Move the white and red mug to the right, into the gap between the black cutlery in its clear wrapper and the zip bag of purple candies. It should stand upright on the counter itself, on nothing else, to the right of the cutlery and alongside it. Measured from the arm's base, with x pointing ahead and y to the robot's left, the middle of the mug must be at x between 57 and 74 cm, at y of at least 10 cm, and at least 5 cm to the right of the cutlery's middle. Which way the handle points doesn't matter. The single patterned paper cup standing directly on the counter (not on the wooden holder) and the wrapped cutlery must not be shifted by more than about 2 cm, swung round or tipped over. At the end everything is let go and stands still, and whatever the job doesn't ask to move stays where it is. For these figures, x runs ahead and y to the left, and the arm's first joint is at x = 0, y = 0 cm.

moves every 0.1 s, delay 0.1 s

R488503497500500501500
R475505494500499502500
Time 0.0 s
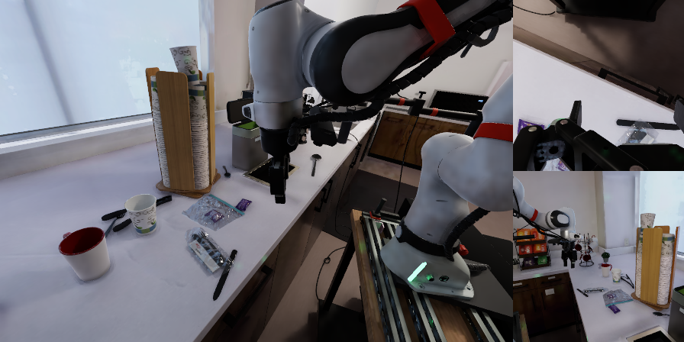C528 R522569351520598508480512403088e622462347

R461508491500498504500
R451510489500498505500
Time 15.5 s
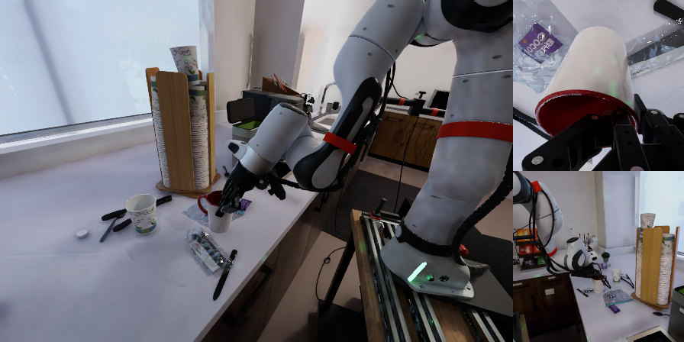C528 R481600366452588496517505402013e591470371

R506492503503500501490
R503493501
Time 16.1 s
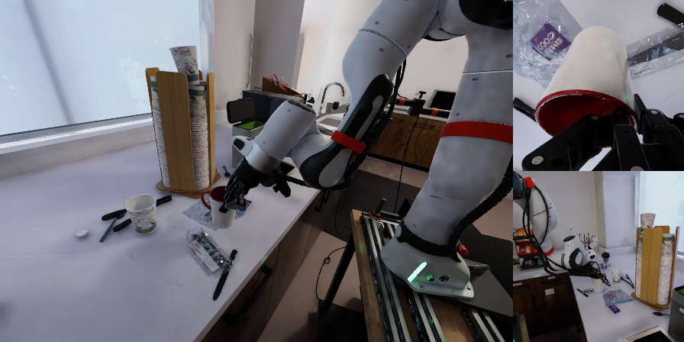C528 R483597367451587499517509402013e594468367

R499503499
R498503500
R498502500
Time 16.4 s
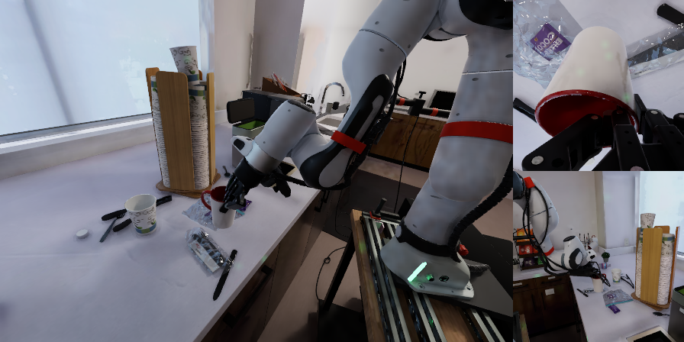C528 R483597367451587499517509402013e594468367

R498502500
R498502499
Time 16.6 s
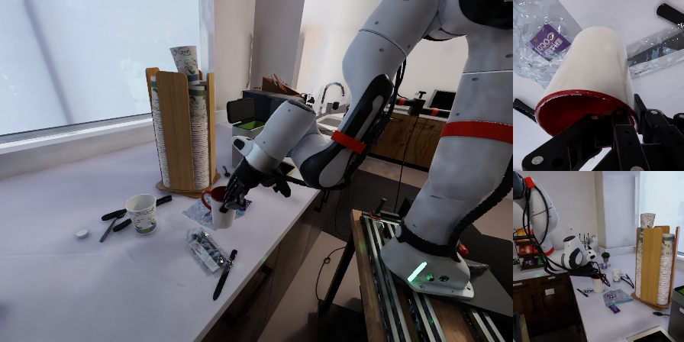C528 R483597367451587499517508402013e594468367

R498502499
R498501499
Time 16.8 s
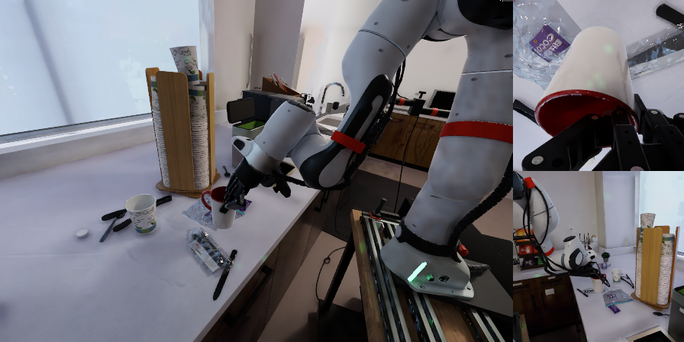C528 R484598367451587499517508402013e594468368

R497500500
R497499500
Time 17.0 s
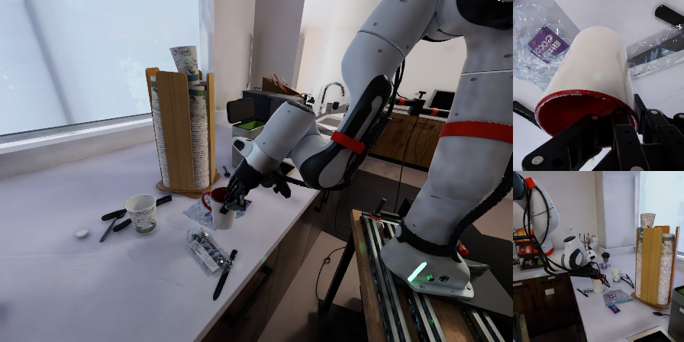C528 R484598366451587499517508402013e594469368

R498499500
hold
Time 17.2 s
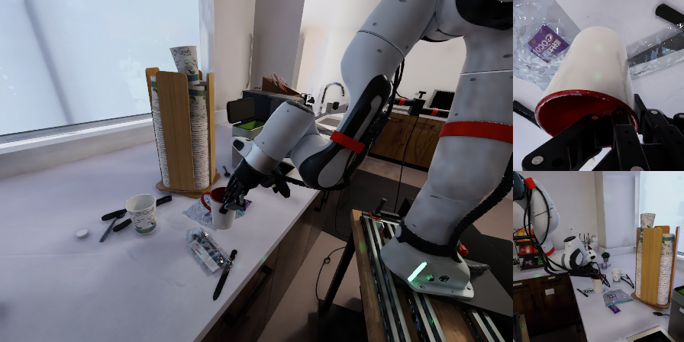C528 R483598366451587499517508402013e594469368

hold
hold
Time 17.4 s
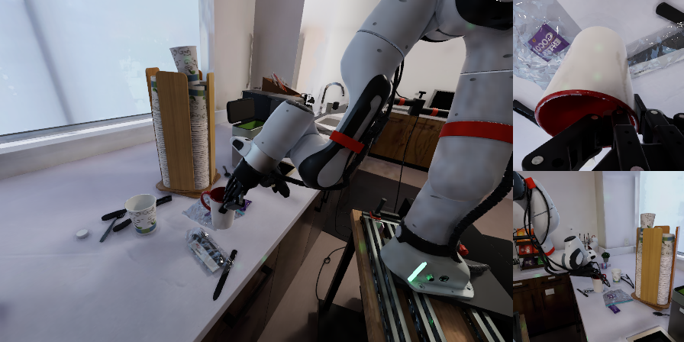C528 R483598366451587499517508402013e594469368

hold
R501509500
R501517501
R500523500
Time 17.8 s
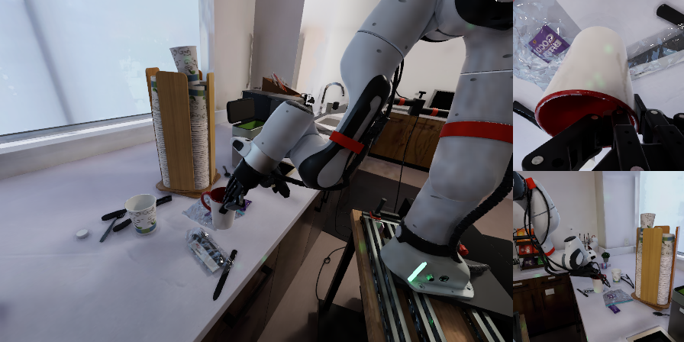C528 R483599367452588499517508402013e593469368

R498524498
R497522497
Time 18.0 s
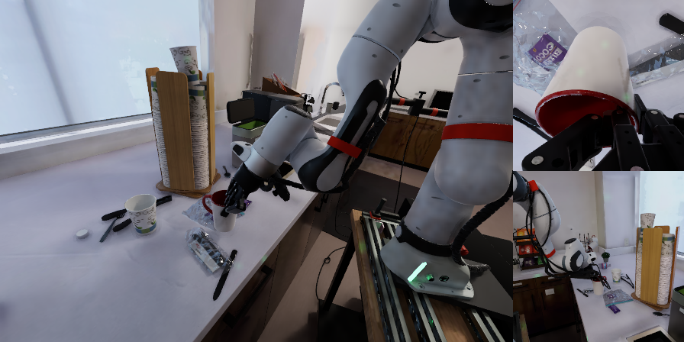C528 R484603367453588499517508402013e590470367

R497519499
R496513501
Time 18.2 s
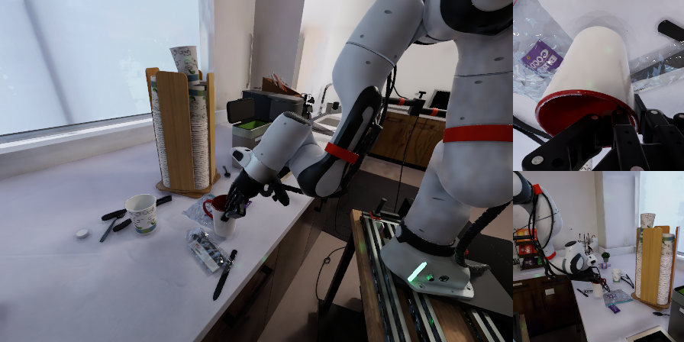C528 R484606366453588499517507402013e587471366

R496509502500499503490
R494504501501499503490
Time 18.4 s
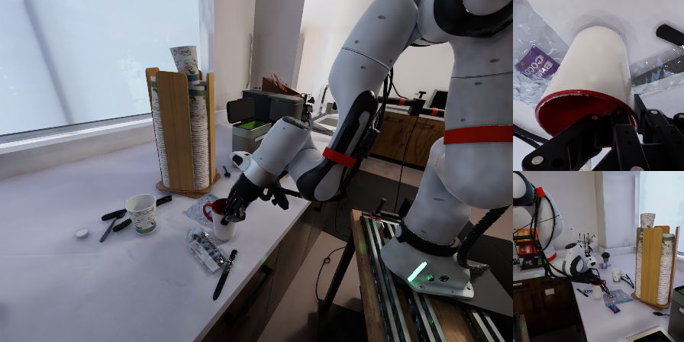C528 R484609366454589498516507402013e585472366

R492501500501499503490
R491500497501499503490
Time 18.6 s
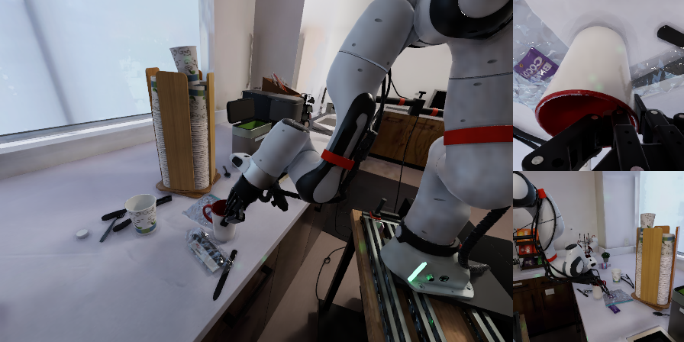C528 R484610366453588498516507402013e584473366

R490499496501499503490
R491499496501499503490
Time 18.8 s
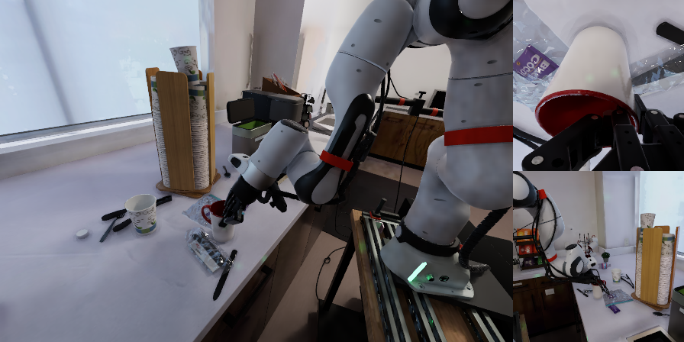C528 R483610365453588498516507402013e583473365

R491499496501499503490
R492499498501499502490
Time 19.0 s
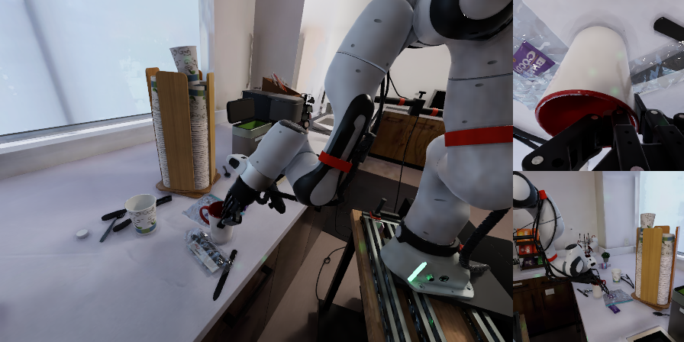C528 R482610364453588498516507402013e582474364

R493499499
R495500502
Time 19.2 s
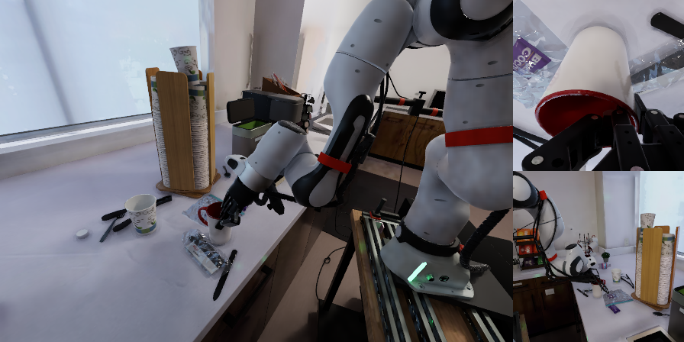C528 R481610363453588498516506402013e582474364

R497500503
R498500504
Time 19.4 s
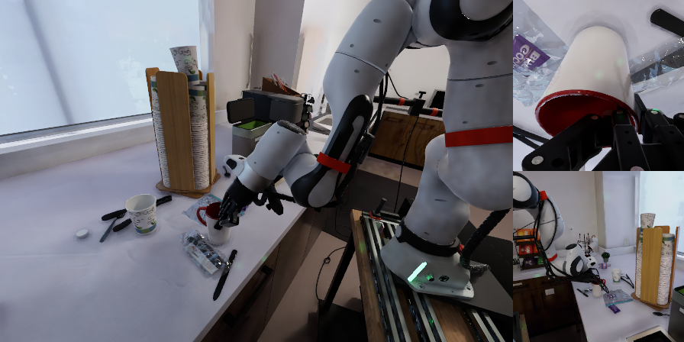C528 R480610362453588498516506402013e582474364

R499500504
R499499504
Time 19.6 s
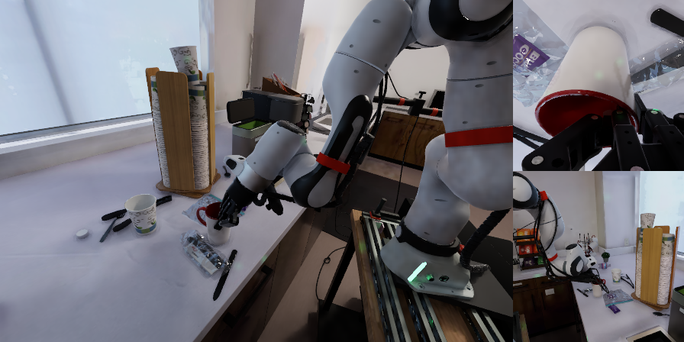C528 R480610362453588498516506402013e582474364

R499499502
hold
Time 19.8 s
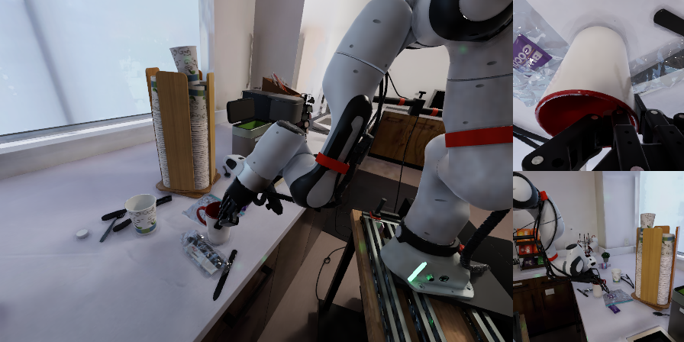C528 R480610363452588499516507402013e581474363

hold
hold
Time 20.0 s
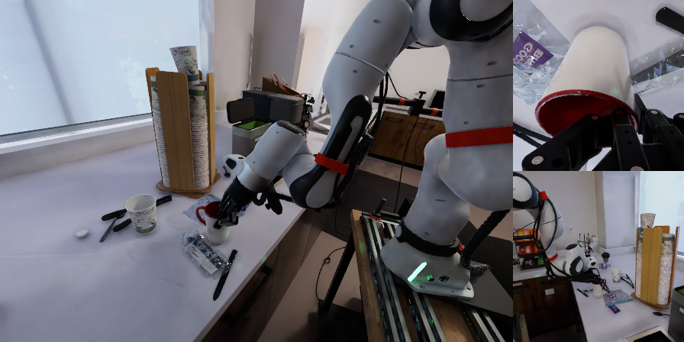C528 R480610363452588499517508402013e581474363

hold
hold
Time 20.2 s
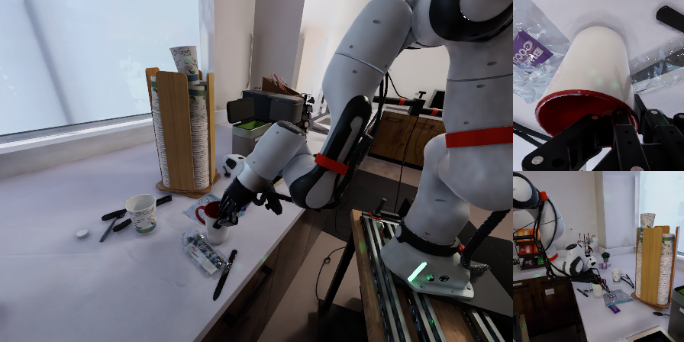C528 R479610363452587499517508402013e581474363

R502500500
R502500500
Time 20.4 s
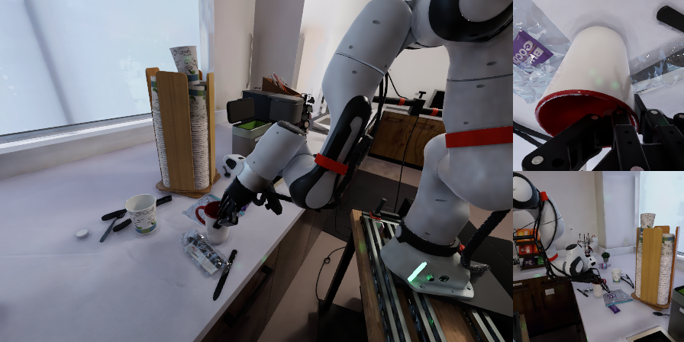C528 R480610363451587499517508402013e581474363

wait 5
R501500501
R502501501
R502502501
R502502501
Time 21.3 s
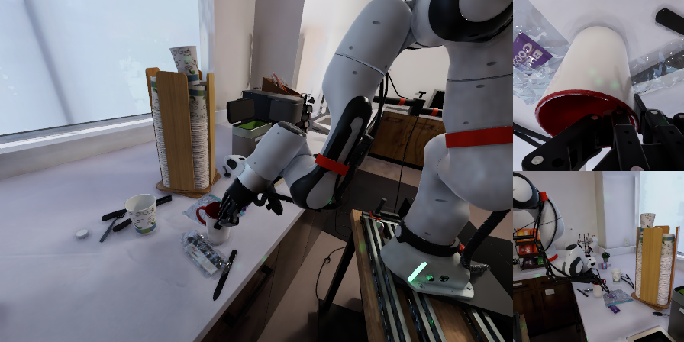C528 R480610363451587498517508402013e581474363

R501502501
hold
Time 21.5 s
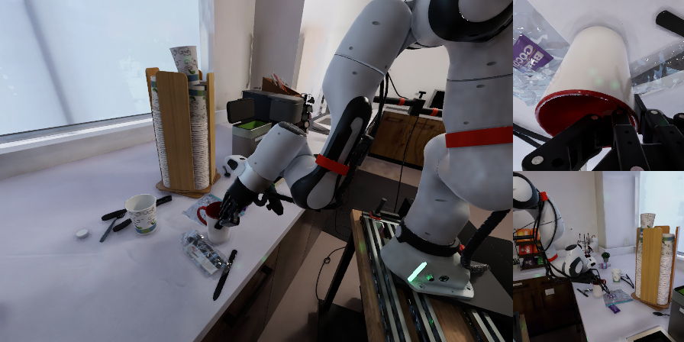C528 R480610363451587499517508402013e581474363

hold
hold
R500501499500499500528
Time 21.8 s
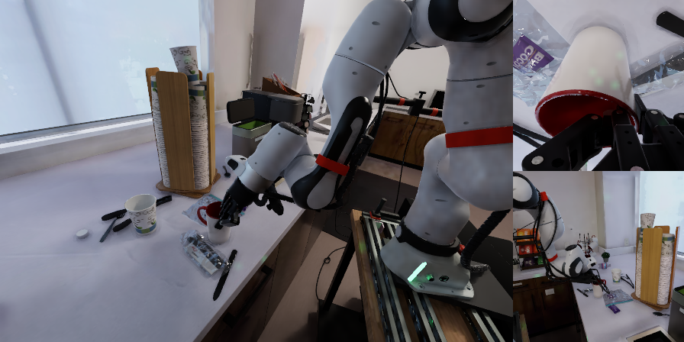C528 R480610364451587499517508402013e581474363

R500501499500499500528
R499501499500500500528
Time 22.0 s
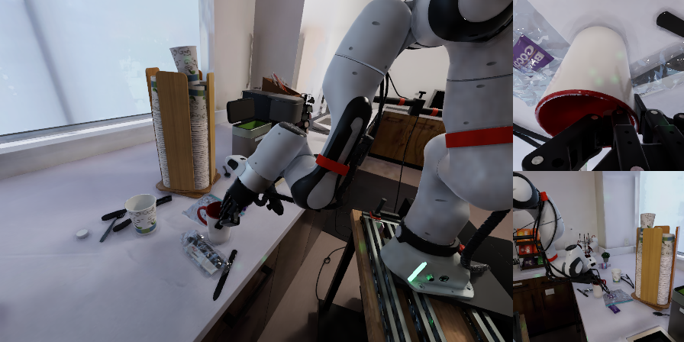C528 R480610363451587499517508402017e581474363

R501503500500500500519
R501503500500500499511
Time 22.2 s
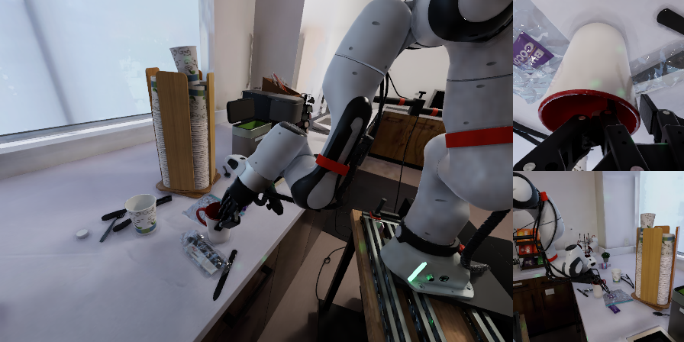C528 R480610363451587498517508402034e581474363

R501503500
R501503499
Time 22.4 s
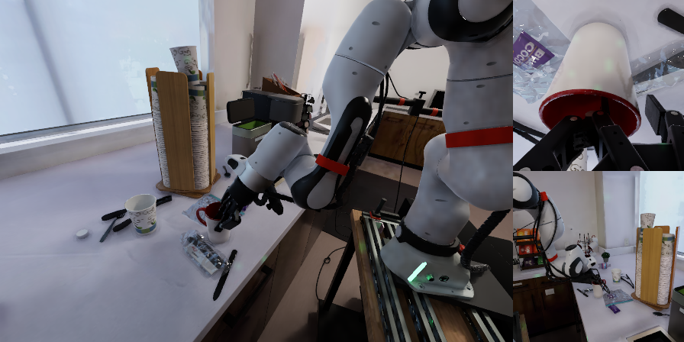C528 R480610364451587498517508402041e581474363

R501503499
R501503499
R501503499
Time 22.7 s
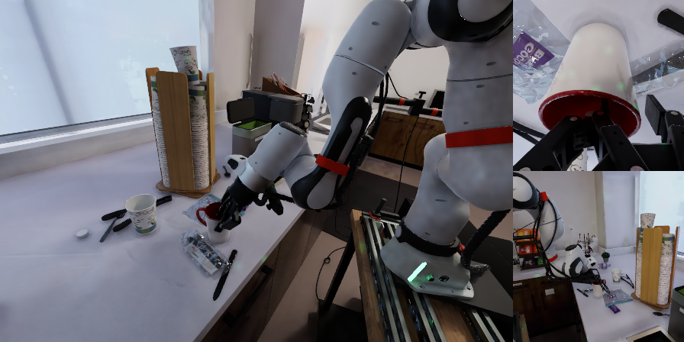C528 R480610364451587498517508402041e581474363

R501502499
hold
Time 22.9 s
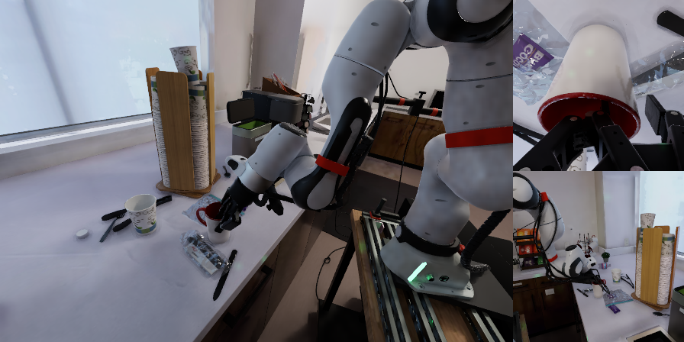C528 R480610363451587498517508402041e581475363

hold
R504491500
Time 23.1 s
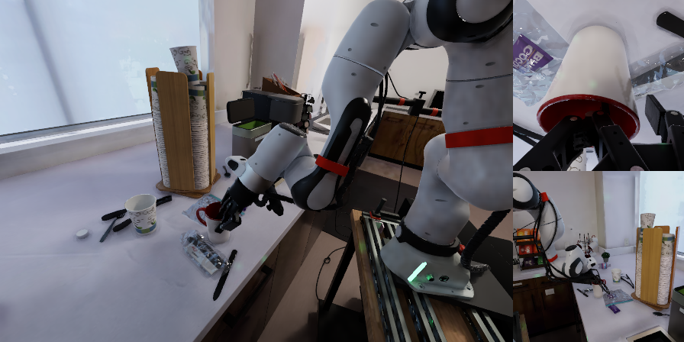C528 R480611363451587498517508402041e581475363

R509483501
R519465502
R523459503
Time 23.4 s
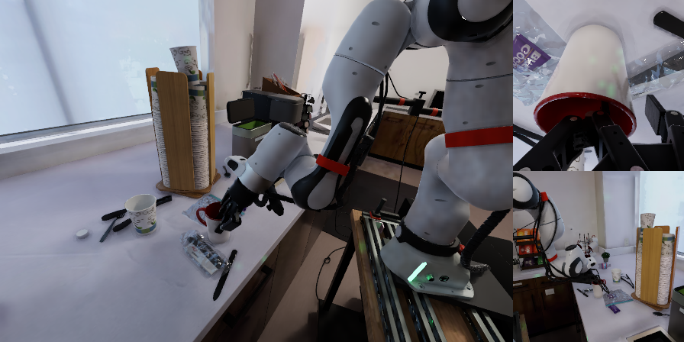C528 R481609362451587497518507402041e582474364

R527458508
R526468511502502500500
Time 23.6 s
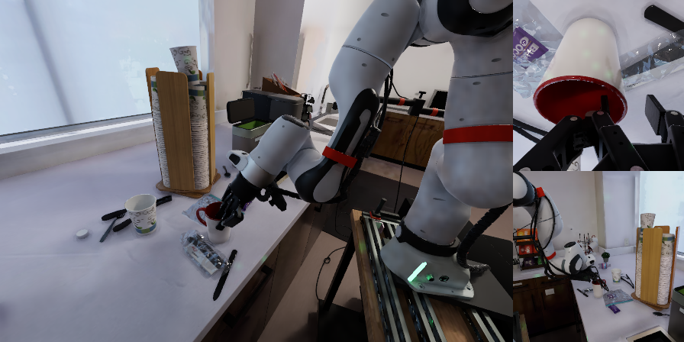C528 R482604361451587496519506402041e587471366

R524478509502502499533
R522484506501502499533
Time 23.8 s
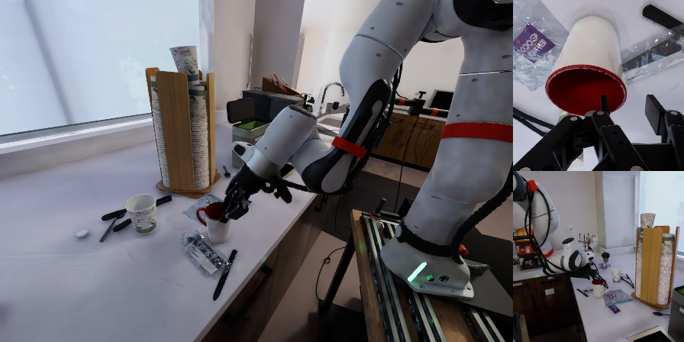C528 R485599362451587496519506402042e593469367

R518485505501502499531
R516485508502502500522
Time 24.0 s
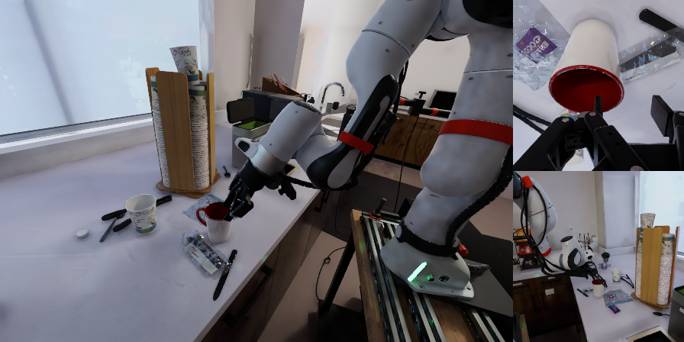C528 R487597362451587496519506402056e597467369

R518487508502502499513
R519486508502502499500
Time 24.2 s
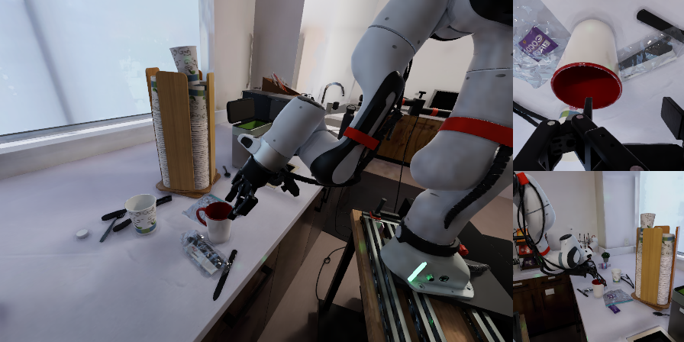C528 R488594363451587496519506402072e601467370

R517483508502503499500
R518477507501502500515
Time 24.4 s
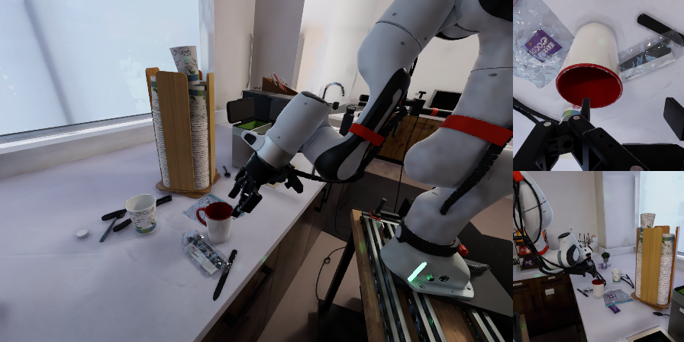C528 R491592363451587497519508402073e605466371

R520472507500502501515
R515477505499502501513
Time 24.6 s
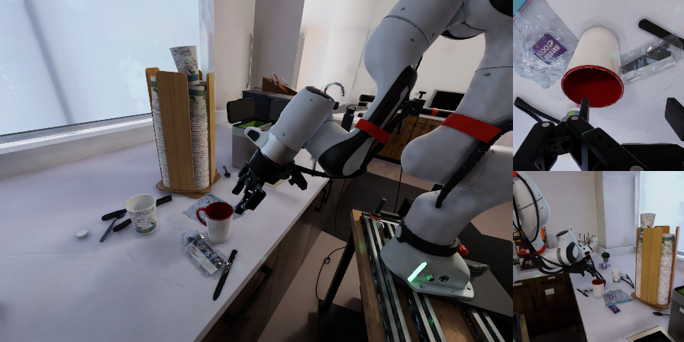C528 R493589364452588499518509402080e609465372

R510483503498502502500
R507490500497501501500e518504518
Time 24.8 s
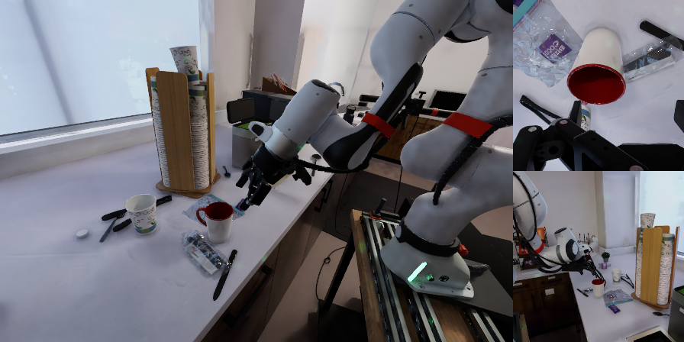C528 R495586366452588500518510402089e614465375

R505496498e510503511
R504499498
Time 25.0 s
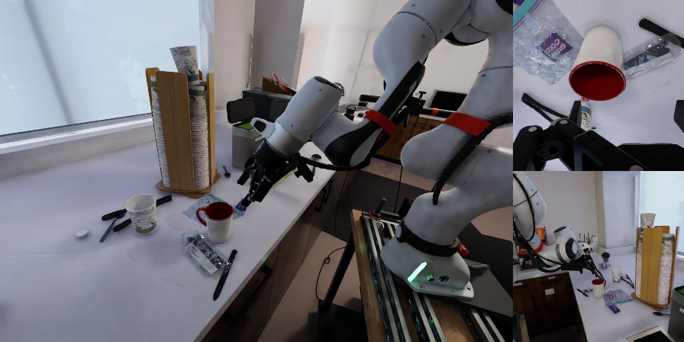C528 R495585366451587499518509402089e617465377

R503499499
R502500499
